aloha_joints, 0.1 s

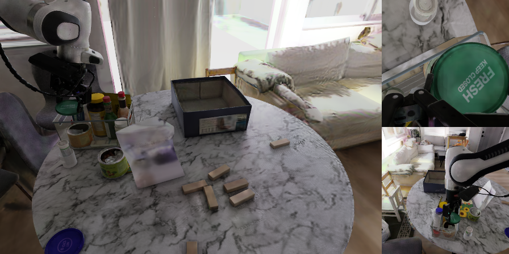R joints 7 28 12 -97 7 114 -1, 572 233 159, -26 14 -96, -23 95 20, 82. Camera 242 -517 571, 67 48 -57, 59 -81 1
[0.129, 0.491, 0.208, -1.696, 0.127, 1.997, -0.020, 0.93]

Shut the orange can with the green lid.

[0.133, 0.515, 0.207, -1.679, 0.124, 2.003, -0.022, 0.48]
